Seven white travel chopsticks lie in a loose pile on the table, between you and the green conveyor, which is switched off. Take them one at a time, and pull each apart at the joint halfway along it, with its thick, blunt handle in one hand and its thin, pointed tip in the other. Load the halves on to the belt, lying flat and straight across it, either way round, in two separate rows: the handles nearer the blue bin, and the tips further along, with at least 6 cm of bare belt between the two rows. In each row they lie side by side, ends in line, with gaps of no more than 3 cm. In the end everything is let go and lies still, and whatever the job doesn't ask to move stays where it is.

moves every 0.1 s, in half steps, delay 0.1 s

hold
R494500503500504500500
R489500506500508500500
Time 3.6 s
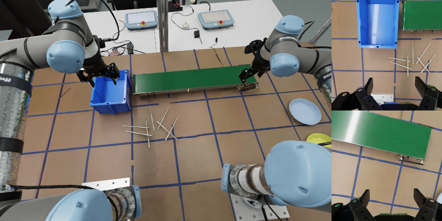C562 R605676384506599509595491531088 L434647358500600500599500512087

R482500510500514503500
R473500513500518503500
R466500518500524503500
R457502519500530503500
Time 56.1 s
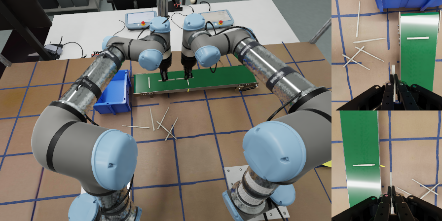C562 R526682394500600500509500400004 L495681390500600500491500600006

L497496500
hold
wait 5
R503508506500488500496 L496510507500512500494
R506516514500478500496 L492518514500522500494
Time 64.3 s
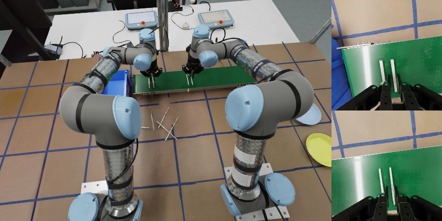C562 R538714422500600500600500496014 L477713417500600500600500496016

R486456451500568500500 L492464445500568500500
R486456451500570500500 L492466445500570500500
R486458451500570500500 L493466446500570500500
R486458451500570500500 L493466446500570500500
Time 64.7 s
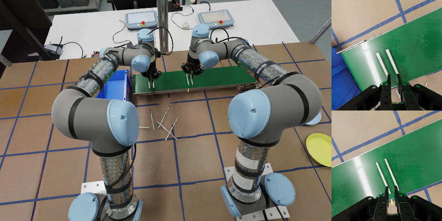C562 R536708416500600500594500465014 L475709410500600500593500465016

R486458451500570500500 L493466446500570500500
R485458449500570500500 L493466446500570500500
R485458449501570499500 L493466446500570500500
R485458449501570499500 L493466446500570500500
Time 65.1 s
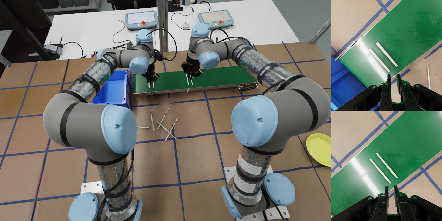C562 R535704411500600500582500442014 L474705404500600500581500442016

R486458451501570499500 L492466445500570500500
R486458451500570500500 L492466445500572500500
R486458451500570500500 L492466445500572500500
R486458451500570500500 L492466445500572500500
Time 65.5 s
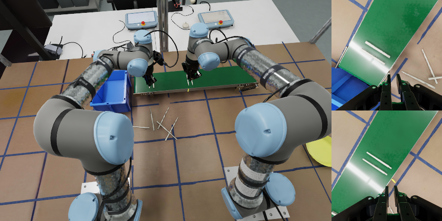C562 R533698404500600500558500419014 L473701397500600500558499419016

R486458451500570500500 L492466445500570500500
R486458451500570500500 L492466445500570500500
R486458451500570500500 L492466445500570500500
R488464455500562500500 L495470451500562500500
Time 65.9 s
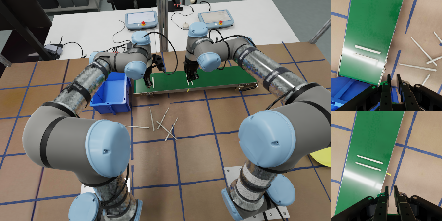C562 R531693399500600500532500405014 L472696391500600499532499405016

R489468459500554500500 L495474456500554500500
R492478470500538500500 L497482469500538500500
R495486482501524499500 L498490479500524500500
R497492489501514499500 L500494489500514500500
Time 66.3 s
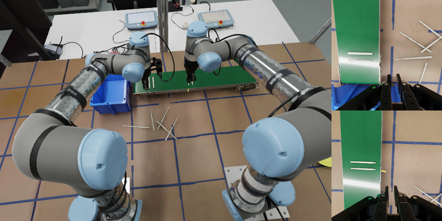C562 R530690395500600500512500401014 L471694387500600500512500401016

R498496493501506499500 L501498493500506500500
R500498494 L501498496
R500498497 L501500496
hold
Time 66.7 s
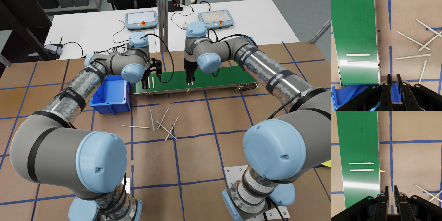C562 R530690394501600500509500400014 L471693386500600500509500400016

hold
hold
hold
hold
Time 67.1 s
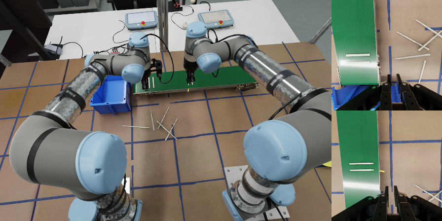C562 R530689394501600501509500400014 L471693385500600499509499400016

hold
L499510496
L494536477500504500500
L488576449501510499500
L480616414501516499500
L473650377501520499500
L469670345500524497500
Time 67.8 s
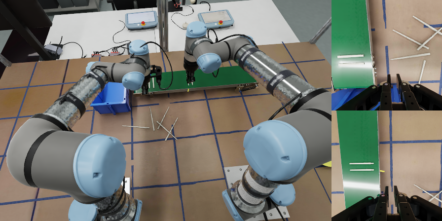C562 R530689394501600501510500400014 L470703379500600500505500400016

L467676321500526497500
L467664313500524497500
L470640324500522497500
L476604358500516500500
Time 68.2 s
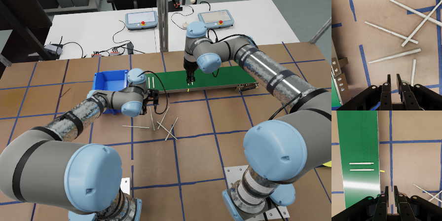C562 R530689394501600500510500400014 L467721361501600500496500400016

L484568404500512500500
L489540442500506500500
L494520469
L497510486
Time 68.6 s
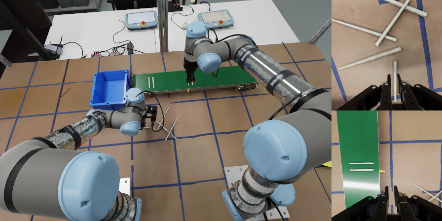C562 R530689394501600500510500400014 L464731347502600500490500401016

L497504494
hold
hold
hold
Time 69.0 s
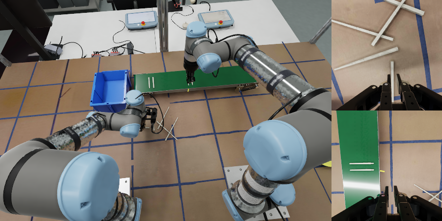C562 R530689394501600500509500400014 L464732346502600500490500401016

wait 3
R500500500500500500508 L501504501
R500500500500500500508 L501508501
R500500500500500500508 L501512501
R500500500500500500508 L501516501
L501518499
